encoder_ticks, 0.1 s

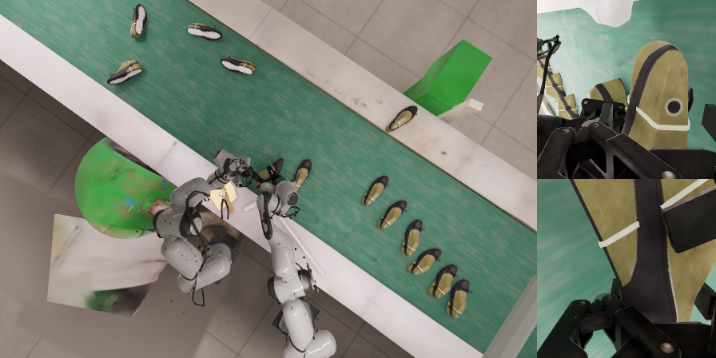R joints 54 68 -14 -60 55 153 29, 609 338 79, 22 54 -81, 31 75 58, 73. L joints 59 44 -37 -116 -34 127 55, 539 347 85, 10 -81 -58, 10 58 -81, 89. Camera 496 260 1511, 5 4 -100, 57 -82 -1
2665,2820,1884,1365,2676,3787,2383,73,2716,2548,1632,727,1657,3494,2671,89

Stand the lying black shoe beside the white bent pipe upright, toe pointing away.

2665,2820,1884,1365,2676,3787,2383,32,2716,2551,1633,734,1659,3491,2669,89
